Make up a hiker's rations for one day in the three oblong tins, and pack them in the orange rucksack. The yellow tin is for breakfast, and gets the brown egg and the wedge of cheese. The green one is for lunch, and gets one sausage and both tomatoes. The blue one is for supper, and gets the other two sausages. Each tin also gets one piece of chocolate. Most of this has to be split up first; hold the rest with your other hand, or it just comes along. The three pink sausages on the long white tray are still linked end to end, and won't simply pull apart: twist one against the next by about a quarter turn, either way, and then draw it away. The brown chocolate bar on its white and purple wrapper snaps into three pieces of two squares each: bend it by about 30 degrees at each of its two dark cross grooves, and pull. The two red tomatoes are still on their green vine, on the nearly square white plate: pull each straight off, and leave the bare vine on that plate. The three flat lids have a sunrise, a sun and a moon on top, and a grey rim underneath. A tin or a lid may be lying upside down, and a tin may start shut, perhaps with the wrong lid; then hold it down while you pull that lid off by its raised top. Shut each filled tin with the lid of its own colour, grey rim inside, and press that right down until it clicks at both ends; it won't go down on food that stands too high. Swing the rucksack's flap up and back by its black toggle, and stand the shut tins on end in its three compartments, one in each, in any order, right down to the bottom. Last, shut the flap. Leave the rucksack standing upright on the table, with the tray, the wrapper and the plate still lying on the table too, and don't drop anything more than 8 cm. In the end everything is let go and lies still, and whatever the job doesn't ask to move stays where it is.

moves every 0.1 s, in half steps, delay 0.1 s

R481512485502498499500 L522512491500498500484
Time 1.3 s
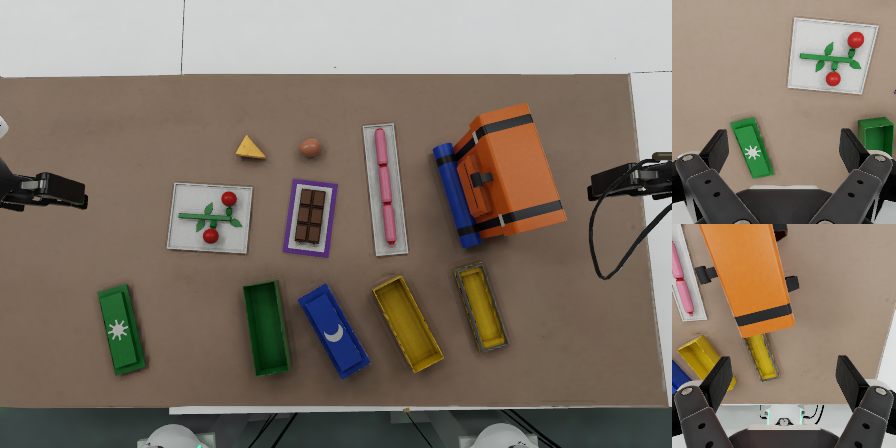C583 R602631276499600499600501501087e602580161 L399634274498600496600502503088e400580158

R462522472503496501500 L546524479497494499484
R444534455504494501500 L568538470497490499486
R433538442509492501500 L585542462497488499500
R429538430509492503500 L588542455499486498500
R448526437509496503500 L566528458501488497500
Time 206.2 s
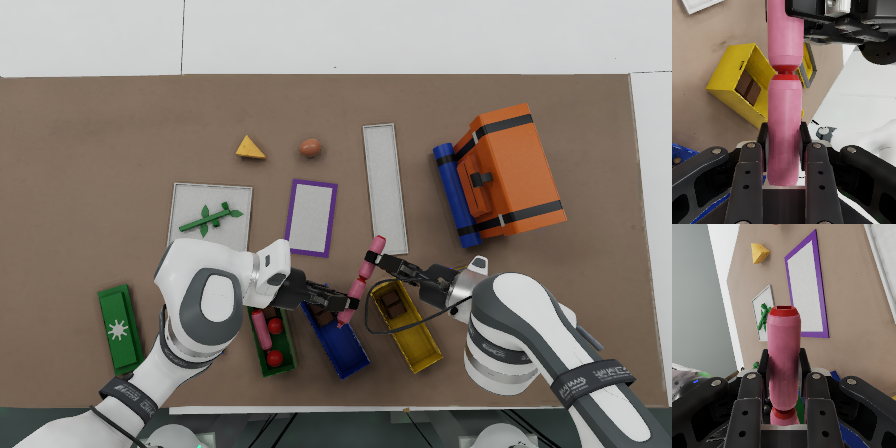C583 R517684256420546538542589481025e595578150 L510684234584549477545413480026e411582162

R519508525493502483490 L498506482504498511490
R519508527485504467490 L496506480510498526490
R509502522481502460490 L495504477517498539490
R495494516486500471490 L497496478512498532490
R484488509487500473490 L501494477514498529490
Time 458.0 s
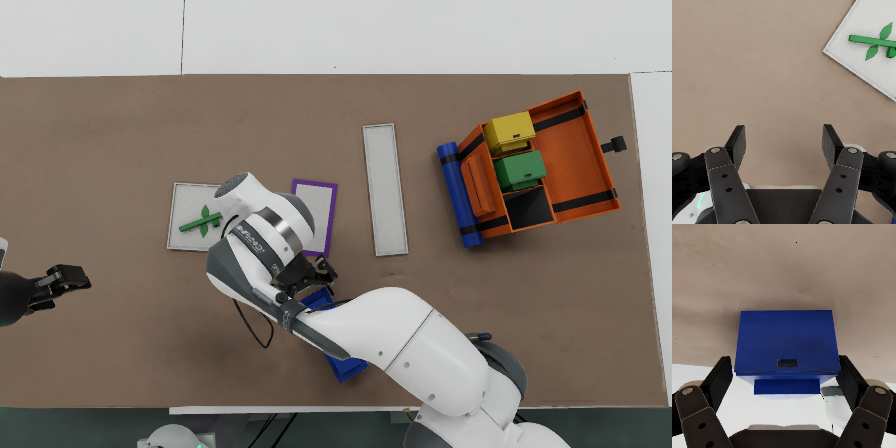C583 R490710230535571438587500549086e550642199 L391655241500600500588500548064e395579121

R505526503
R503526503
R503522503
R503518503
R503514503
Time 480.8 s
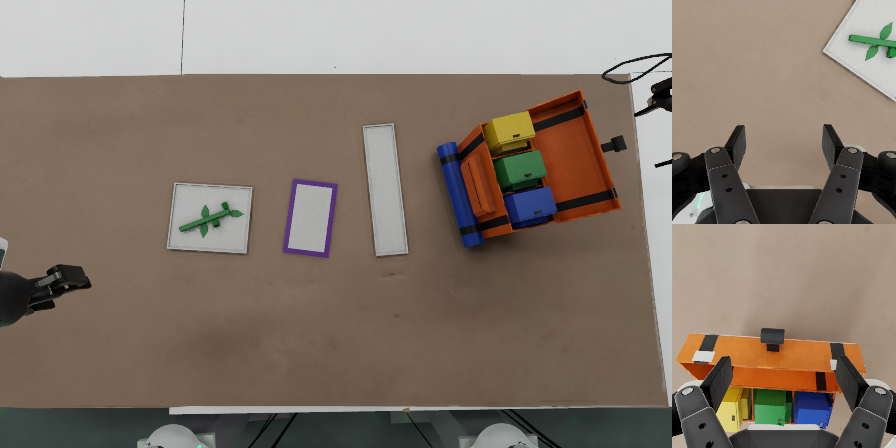C583 R631652304495600501529502404086e612594188 L391655241500600500588500548064e395579121

R501546529494512508500
R498542528496512508500
R497540524496510508500
R497540522496510508500
R499540521496510508500
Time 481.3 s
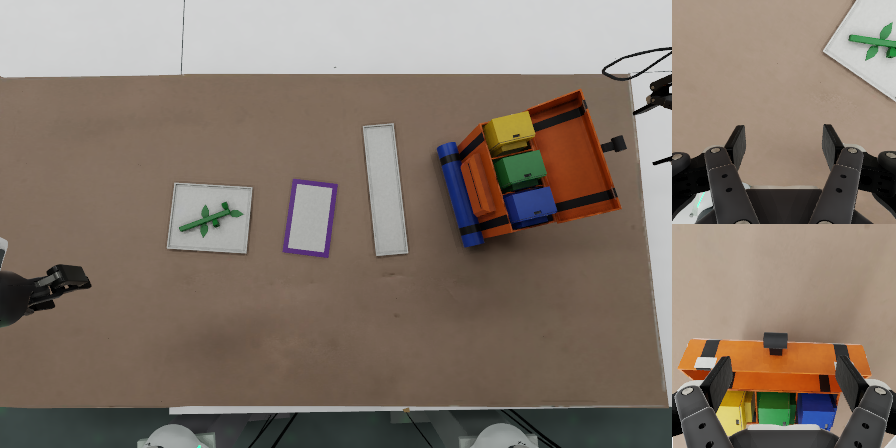C583 R632653305494600500526501404086e613596190 L391655241500600500588500548064e395579121

R500540521497508505500
R501532516497504505500
R499520511
R497506505
R496496499
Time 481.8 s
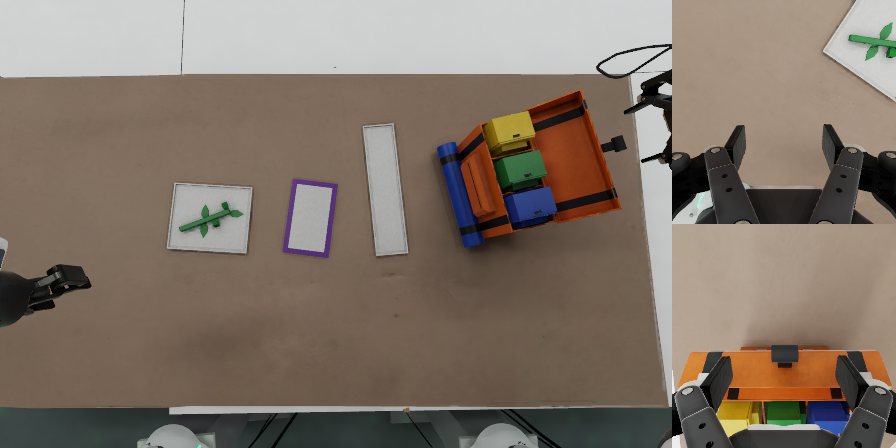C583 R632659308491600498523500403086e614599194 L391655241500600500588500548064e395579121

R494492496
R496492495
R498496492
R499498492
R499498492
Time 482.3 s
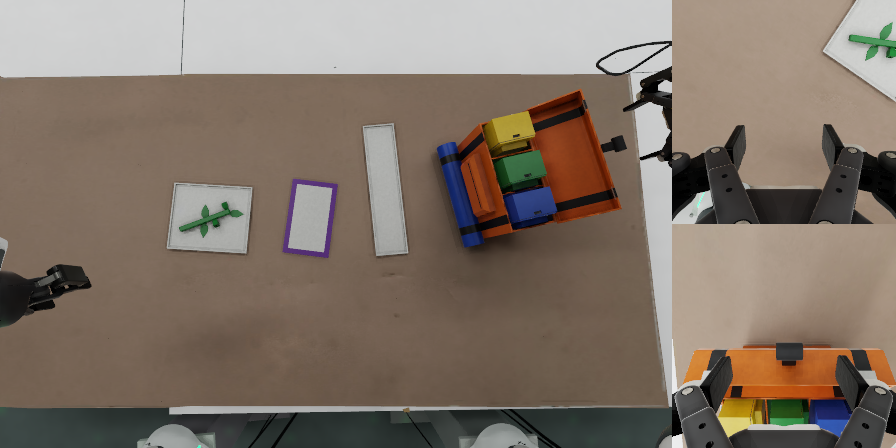C583 R631658309491600499523501403086e614600194 L391655241500600500588500548064e395579121

R499498492
R500498494
R500500494
R500500494
R500502494
R501504496
R501504496
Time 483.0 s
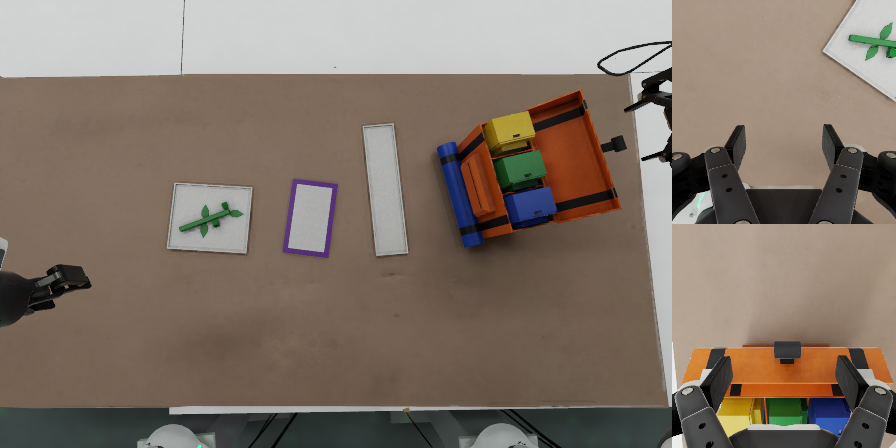C583 R631657308491600498523501403086e614599194 L391655241500600500588500548064e395579121

hold
hold
hold
R501500504
R502500506
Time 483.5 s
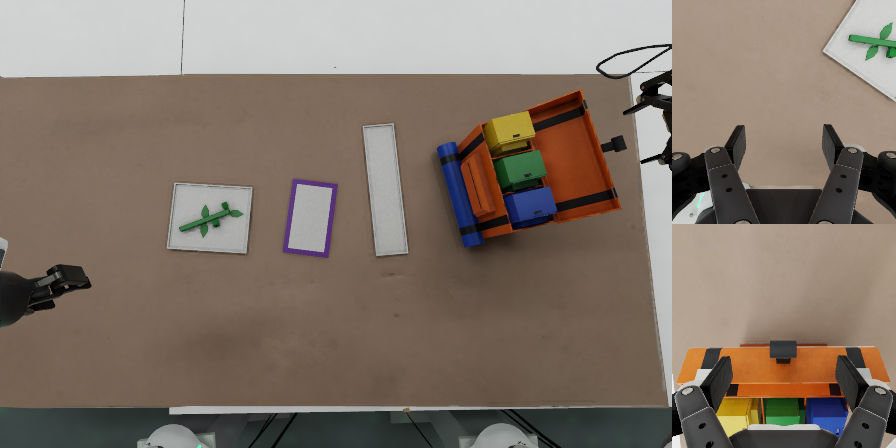C583 R631658307491600498523500403086e614599193 L391655241500600500588500548064e395579121

R502500506
R502508506501500497465
R502516506501500497465
R501526504501500497465
R498530501501500497481
R497528499
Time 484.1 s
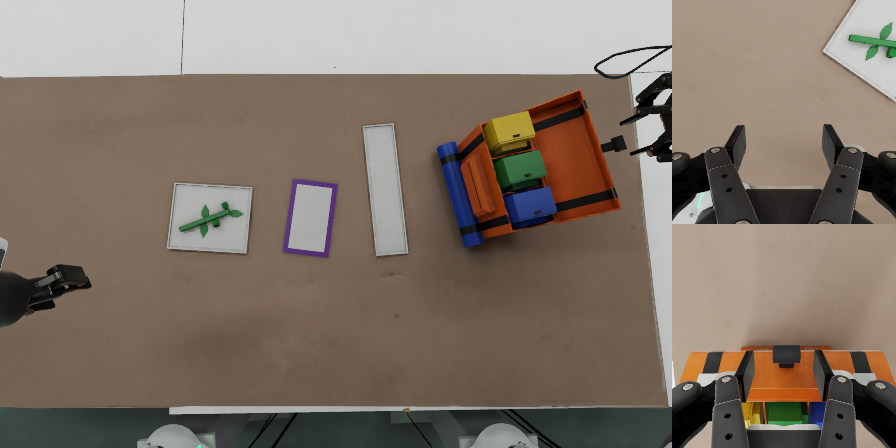C583 R631660308491600499522501403052e614599193 L391655241500600500588500548064e395579121

R497522497
R497518497
R497516497
R497518497
R497516499
